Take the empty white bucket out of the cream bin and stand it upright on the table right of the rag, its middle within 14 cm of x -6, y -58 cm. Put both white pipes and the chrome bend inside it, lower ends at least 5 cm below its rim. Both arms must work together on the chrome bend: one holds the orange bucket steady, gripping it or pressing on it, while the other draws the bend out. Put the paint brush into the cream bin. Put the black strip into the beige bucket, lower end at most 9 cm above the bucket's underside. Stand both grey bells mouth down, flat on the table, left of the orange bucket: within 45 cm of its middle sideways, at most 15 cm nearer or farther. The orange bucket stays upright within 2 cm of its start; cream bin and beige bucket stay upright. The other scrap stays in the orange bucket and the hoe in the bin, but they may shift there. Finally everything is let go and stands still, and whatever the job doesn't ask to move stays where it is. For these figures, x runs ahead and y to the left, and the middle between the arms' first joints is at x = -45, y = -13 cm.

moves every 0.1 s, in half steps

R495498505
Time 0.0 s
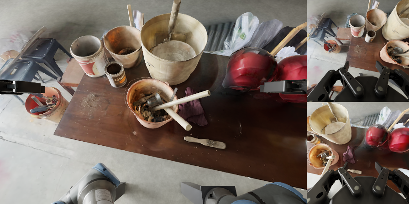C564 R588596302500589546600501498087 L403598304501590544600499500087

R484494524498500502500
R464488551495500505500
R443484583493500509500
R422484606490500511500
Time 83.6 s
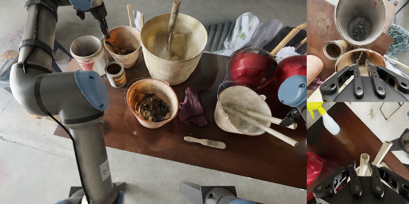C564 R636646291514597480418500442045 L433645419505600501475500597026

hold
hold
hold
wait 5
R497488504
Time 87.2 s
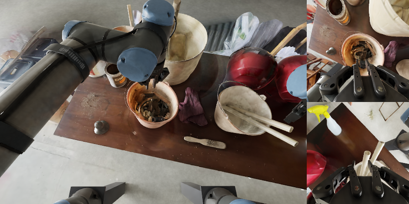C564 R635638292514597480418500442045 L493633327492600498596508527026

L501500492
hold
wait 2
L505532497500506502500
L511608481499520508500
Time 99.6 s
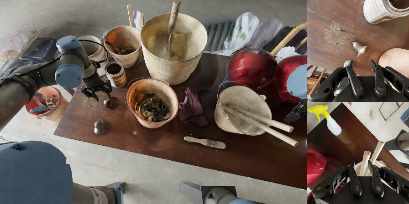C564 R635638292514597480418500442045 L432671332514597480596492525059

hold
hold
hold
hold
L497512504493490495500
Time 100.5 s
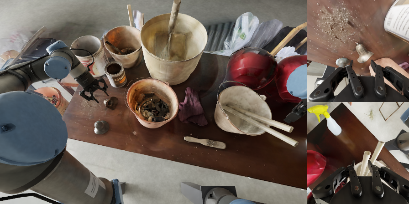C564 R635638292514597480418500442045 L427680337544583467573488568059

L445554545437408462500
L459534534455436475500
L479516517478470487500
L495504505494492497500
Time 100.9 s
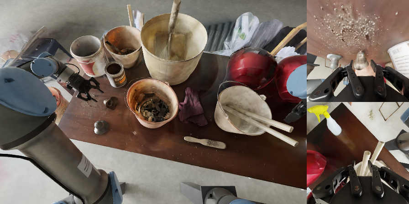C564 R635638292514597480418500442045 L420686342567567468542500591059

hold
hold
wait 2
L507508497
L513516492500498500500
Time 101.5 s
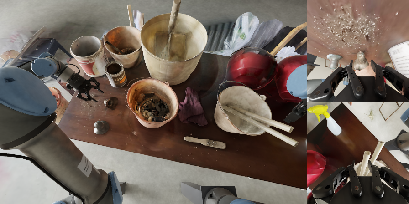C564 R635638292514597480418500442045 L421687342567567468542500591059

L522522489500496498500
L522520489
L522518489
L522520489500498500500
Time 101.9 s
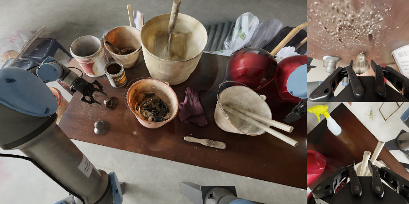C564 R635638292514597480418500442045 L424690340568566469541500591059

L522520489
L522520491
L522518491
L524520491
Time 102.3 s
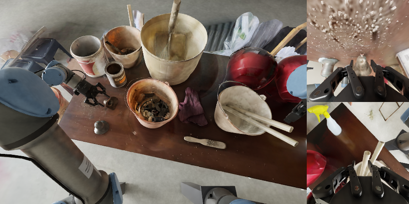C564 R635638292514597480418500442045 L428694338568566470540500592059

L517516492
L511512496
L504504499500500500460
L504502499500500500460
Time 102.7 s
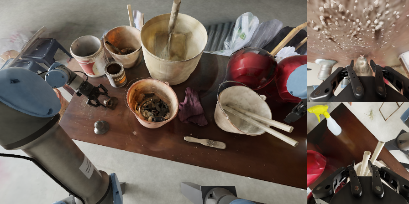C564 R635638292514597480418500442045 L430696338568567470540500592057

L502502498500500500460
L500500498500500500460
L500500500500500500462
L500500500500500500462
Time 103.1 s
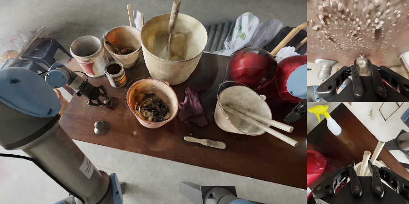C564 R635638292514597480418500442045 L430696338568567470540500592038

L500500500500500500462
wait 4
L500490500506502503490
L498478500511504506490
L496472501523510511490
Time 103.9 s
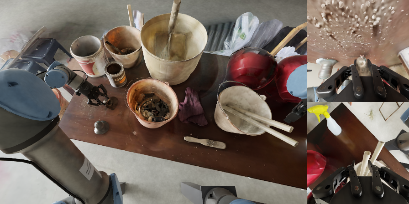C564 R635638292514597480418500442045 L430694338566569472542497591038

L492474503528514514490
L490480503534516517490
L487484504536516517490
L487486504538516518490
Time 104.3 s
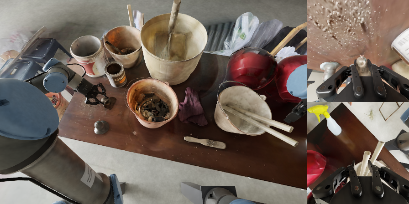C564 R635638292514597480418500442045 L428691338556581482551483584038

L487486504538518518490
L485488504536518517490
L485490506536518517490
L483492506536516517490
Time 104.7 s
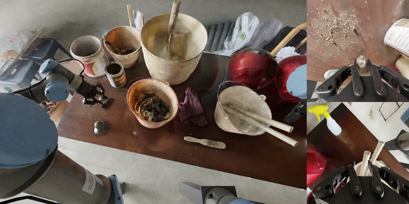C564 R635638292514597480418500442045 L425689339545589496563471572038

L483492506538516518490
L483494506538518518490
L483494506538518518490
L483494506536518517490
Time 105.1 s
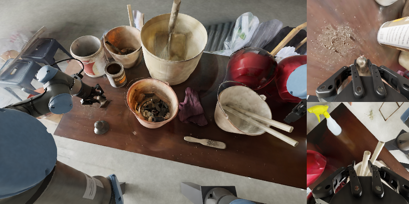C564 R635638292514597480418500442045 L422688340536592514574463557038

L481494505536516517490
L481494505536516517490
L481492505538516518490
L483492506538518518490
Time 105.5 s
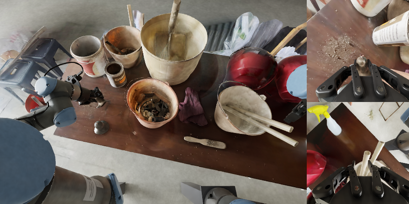C564 R635638292514597480418500442045 L419687341528591532583461539038

L483492506538518518490
L483494506536518517490
L483494506536516517490
L483496506536516517490
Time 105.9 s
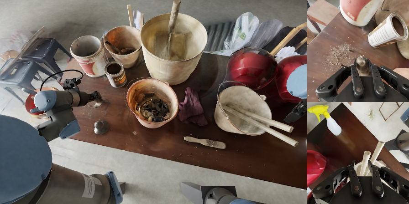C564 R635638292514597480418500442045 L416685342522584550591464521038

L483496506538516516490
L483496506536518515490
L483496504536516515490
L490498503523510511490
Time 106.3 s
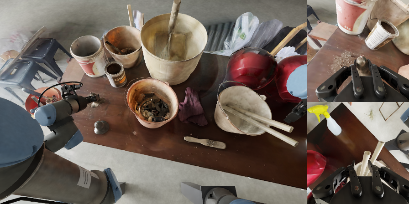C564 R635638292514597480418500442045 L413685343520573566595470503038

L492498501521510511490
L492496503521510511490
L490496503525512512490
L490498503521510509490
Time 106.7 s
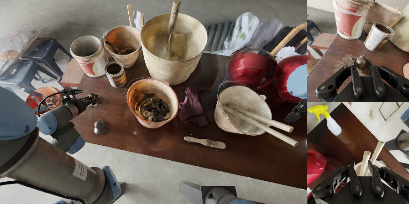C564 R635638292514597480418500442045 L411684344520566573597477495038

L490498503519510509490
L492498503519508509490
L493498503517508507490
L494498501515506506490
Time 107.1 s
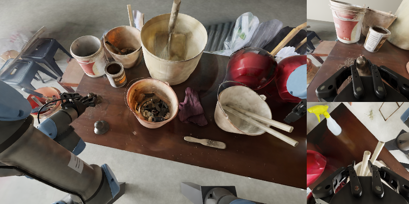C564 R635638292514597480418500442045 L410683344521557580598484486038

L492498501513506506490
L494498501513506506490
L496500501511506506490
L496500501511506506490
